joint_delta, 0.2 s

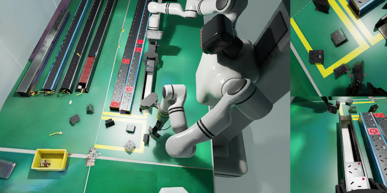R joints 28 90 -86 -43 -101 -90 71, 322 -262 70, 0 57 -82, 100 -1 0, 61. L joints -38 -97 135 113 139 103 140, 242 189 71, 12 12 -98, -56 -81 -17, 31. Camera 262 546 1014, 6 -51 -86, -99 -11 0

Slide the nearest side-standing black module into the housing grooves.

R500500500500500500500460 L503487515505522522464501
